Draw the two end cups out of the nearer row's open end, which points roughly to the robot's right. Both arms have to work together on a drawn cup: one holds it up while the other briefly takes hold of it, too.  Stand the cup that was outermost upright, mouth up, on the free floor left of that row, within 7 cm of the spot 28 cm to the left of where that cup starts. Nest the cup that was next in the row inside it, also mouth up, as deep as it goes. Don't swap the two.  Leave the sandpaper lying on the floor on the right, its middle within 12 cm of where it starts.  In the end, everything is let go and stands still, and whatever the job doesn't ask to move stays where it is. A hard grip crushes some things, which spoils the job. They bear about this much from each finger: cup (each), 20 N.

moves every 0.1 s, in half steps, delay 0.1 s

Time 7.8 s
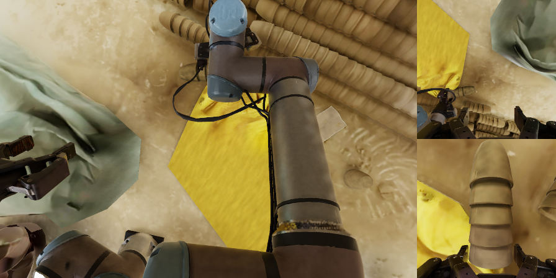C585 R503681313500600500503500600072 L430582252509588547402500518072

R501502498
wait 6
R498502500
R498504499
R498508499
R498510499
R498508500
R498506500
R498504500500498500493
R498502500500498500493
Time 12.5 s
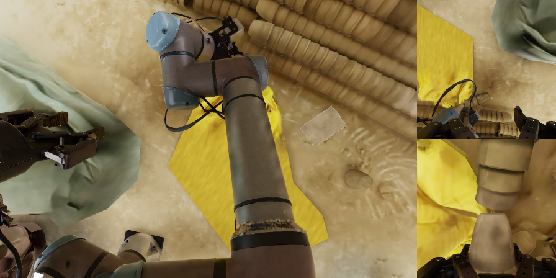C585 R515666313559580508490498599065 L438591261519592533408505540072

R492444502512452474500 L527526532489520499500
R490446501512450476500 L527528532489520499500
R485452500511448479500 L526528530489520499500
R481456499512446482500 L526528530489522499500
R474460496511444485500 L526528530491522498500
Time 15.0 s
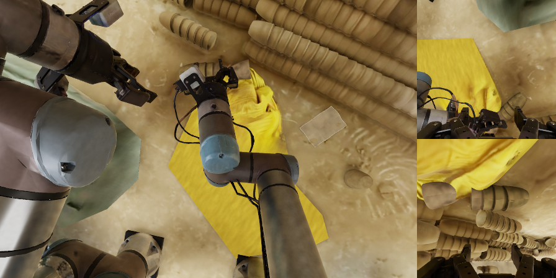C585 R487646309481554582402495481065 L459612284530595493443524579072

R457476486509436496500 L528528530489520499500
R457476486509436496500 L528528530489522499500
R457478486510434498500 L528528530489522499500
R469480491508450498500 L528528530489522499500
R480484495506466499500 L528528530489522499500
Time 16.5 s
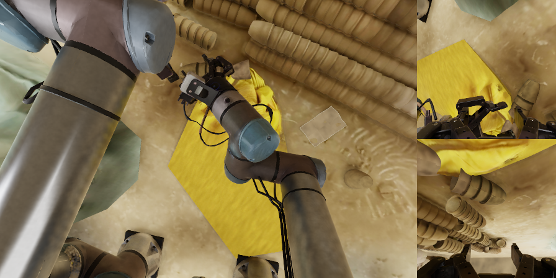C585 R479642306450550571418500442065 L471624298526592469470538588072

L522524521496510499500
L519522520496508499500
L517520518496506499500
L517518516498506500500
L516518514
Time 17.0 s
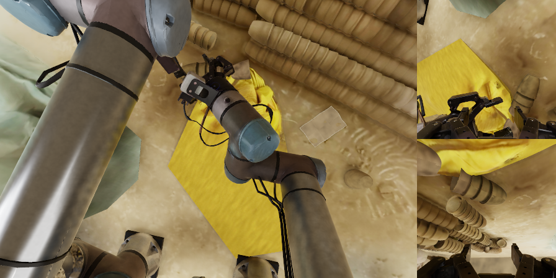C585 R479642307451550571418500443065 L474627301525591466475540588072

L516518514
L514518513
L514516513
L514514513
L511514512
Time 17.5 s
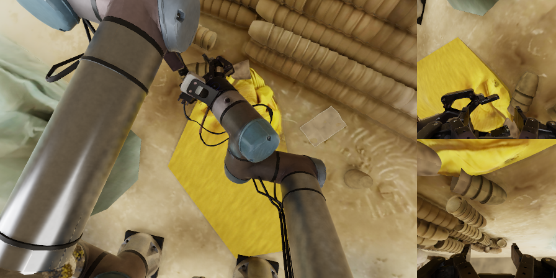C585 R479642307451550571418500443065 L476630303524591466476540588072

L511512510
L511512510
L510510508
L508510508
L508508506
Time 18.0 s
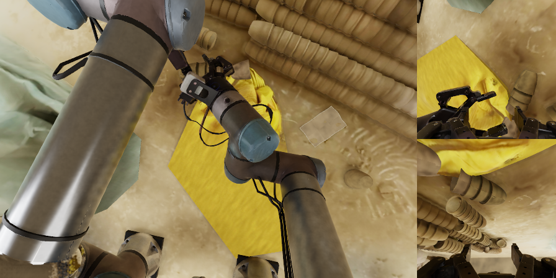C585 R479642307451551571418500443065 L477631304524591466476540588072

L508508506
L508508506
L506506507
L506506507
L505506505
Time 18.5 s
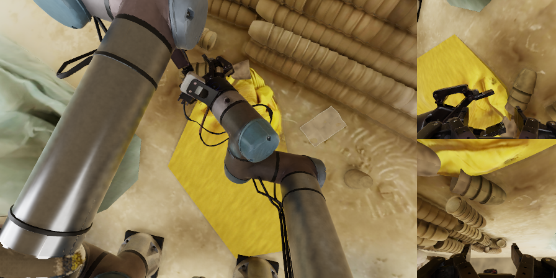C585 R479642306451551571418500443065 L478632305524591466476540588072

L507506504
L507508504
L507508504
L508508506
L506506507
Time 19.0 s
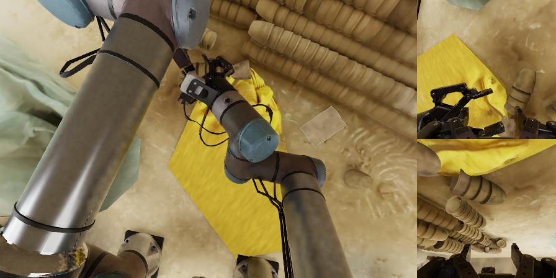C585 R479642306451551571418500443065 L479633305524591466476540588072

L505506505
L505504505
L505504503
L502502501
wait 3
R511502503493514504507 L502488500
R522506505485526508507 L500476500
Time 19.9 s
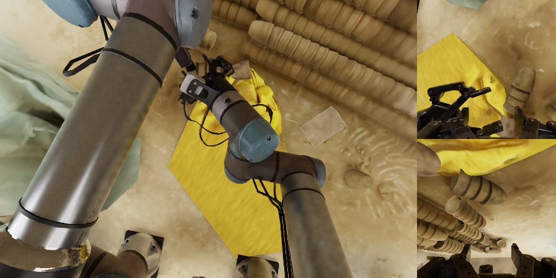C585 R479642307451551571418500443065 L479633306524591466476540588072

R531510509476540512507 L500468500
R537512509473548515507 L498460500
R541514508469554516500 L492464502
R544512509467556517500 L486468503
R544512509467556517500 L479480505503500503500
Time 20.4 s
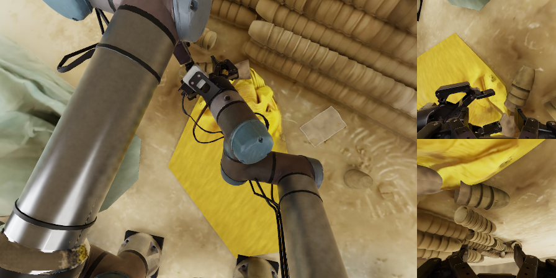C585 R484644308463557573408487464072 L479629306524591465476540588072

R544510509467556517500 L469490508505500503500
R544512509467556517500 L463502509507500504500
R544512509467558517500 L459508510510500506500
R544512509467558517500 L455514511510500506500
R544512509467558515500 L454516514510500506500
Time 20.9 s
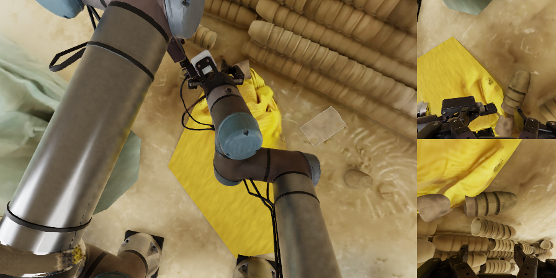C585 R490646309478567571403476492072 L476629308522592468475537589072

R544512509467558515500 L454516514510500506500
R544510509467556515500 L452516514510500506500
R544510509467556517500 L454516514510500506500
R543510508467556517500 L452518512510500506500
R543510508467558517500 L453518512510500506500
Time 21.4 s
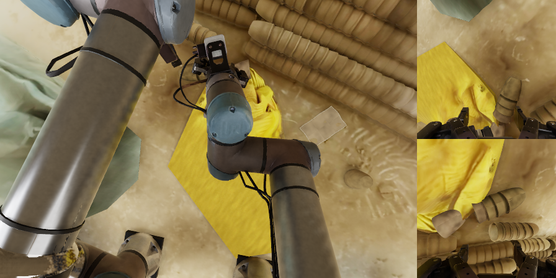C585 R497648310493578562409469528072 L469633310519594472474532591072

R543512508467558517500 L452518512510500506500
R543512508467558515500 L453518512510500506500
R543514508467558515500 L454518514510500506500
R543516508467556515500 L454518514510500506500
R543514508467556515500 L454518514510500506500
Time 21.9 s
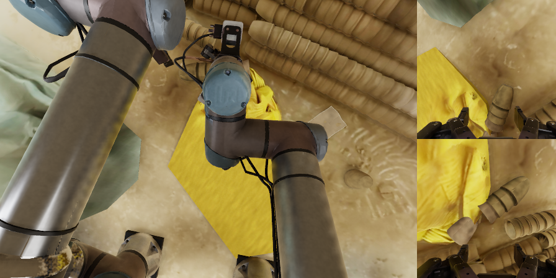C585 R504650312502588548425470559072 L462636312516596477473527593072

R543514508467556517500 L452518514510500506500
R545514507467558517500 L452518512508500506500
R545514507467558517500 L452518512508500506500
R545514507467558517500 L452518512508500506500
R543514508465558515500 L453518512510500506500
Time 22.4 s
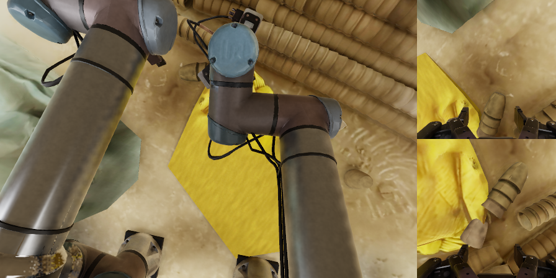C585 R510652313506595530449477583072 L456639314513597481473522594072

R543514508465558515500 L454516514510500508500
R543514506465556515500 L454516514510500508500
R543514506467556515500 L454516514510498508500
R539516507469552514500 L452518514510498506500
R534518506472548513500 L452518512510500506500
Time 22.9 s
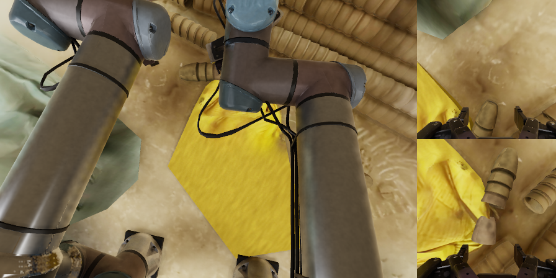C585 R516654314504599511477490597072 L450643316509599486472516594072

R528524505478538512500 L452518512510500506500
R524528504482530509500 L453518512510500506500
R515532502489520507500 L453518512510500506500
R511536501493512504500 L453518512510500506500
R506530500497508503500 L463512509507500504500
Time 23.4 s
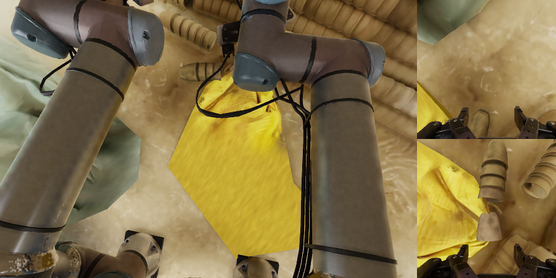C585 R520658314500600501494499600072 L443646318507599490471511595072

R504528501 L465512509507500504500
R502528501 L467510508505500505500
R502528500 L469508508505500505500
R500522500 L469508508505500505500
R500516500 L471510507505500503500
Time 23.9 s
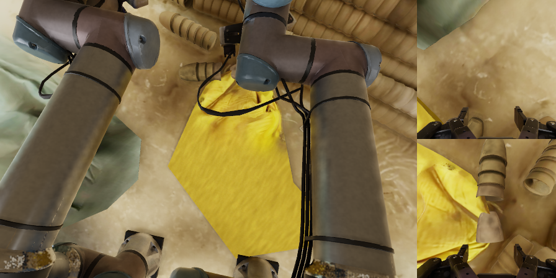C585 R520662314500600501495499600072 L439648320504600493471508595072

R500510500 L473510507505500503500
R500508500 L475510506
R500506500 L476508504505500503500
R500504500 L476508504
L478508503
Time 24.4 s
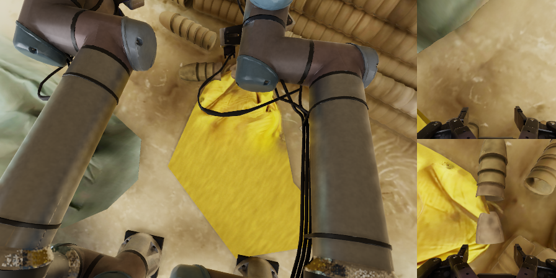C585 R520663314500600500496500600072 L436650321503600496471505596072

L480506503503500503500
L482506503
L484506502
L486506502502500501500
L486506502
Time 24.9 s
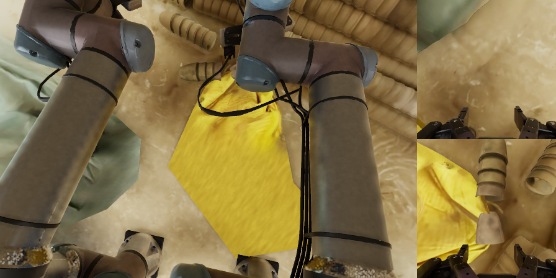C585 R520663314500600500496500600072 L433651322502600497471503596072

L486506502
L488504501502500501500
L488504501
L488504501
L488504501
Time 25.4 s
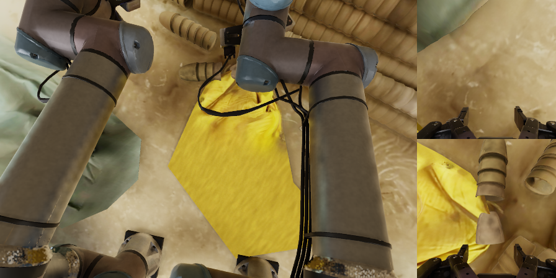C585 R520663314500600500496500600072 L432651322501600498471502596072

L488504501502500501500
L488504501
L488504501
L488504501
L488504501500498502500
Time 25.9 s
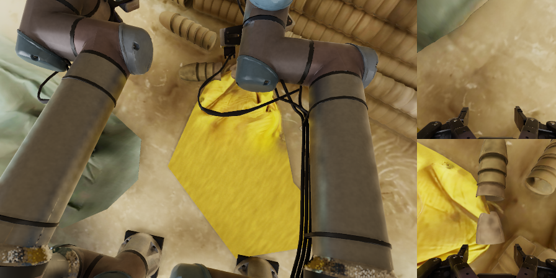C585 R520663314500600500496500600072 L431652323501600499471501596072

L490504501
L492504500
L494504500
L493502498
L495502497
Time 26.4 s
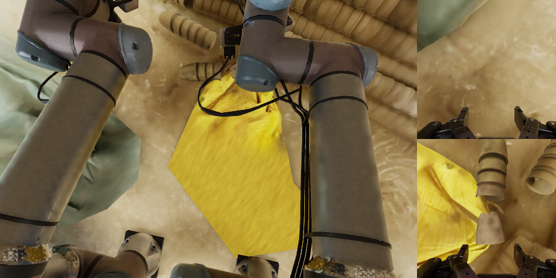C585 R520663314500600500496500600072 L430652323500600499471501596072

L496500499
hold
hold
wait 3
R498512499499496496506
R496524499500494494506
